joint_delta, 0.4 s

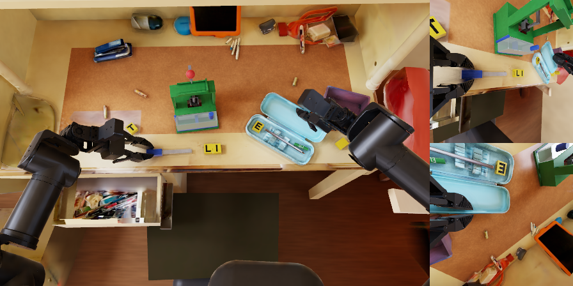R joints -59 -55 62 -106 -35 54 20, 578 -223 56, 54 29 -79, 77 -53 34, 9. L joints -37 59 -44 -82 22 4 -71, 458 257 21, 2 -72 -69, -100 -3 1, 20. Camera 150 58 974, 33 -1 -94, -2 -100 0

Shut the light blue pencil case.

R500500502503502491505491 L497499500501498501500480
